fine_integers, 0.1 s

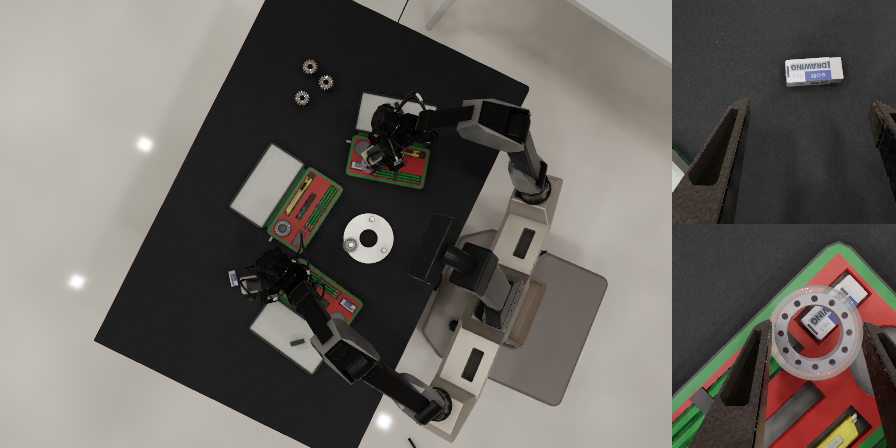R 394 -182 73, 31 53 -79, 86 -50 0, 43. L 550 243 88, 66 43 -62, 55 -83 2, 55. Camera 377 77 1464, 2 -5 -100, -90 -43 0
39392,-18247,7324,-23402,-13445,-8110,4342,54974,24348,8814,-25157,-7714,-12264,5485

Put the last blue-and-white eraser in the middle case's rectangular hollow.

42467,-22019,6752,-23602,-13317,-8054,0,58290,24610,7248,-24529,-8428,-12110,5604
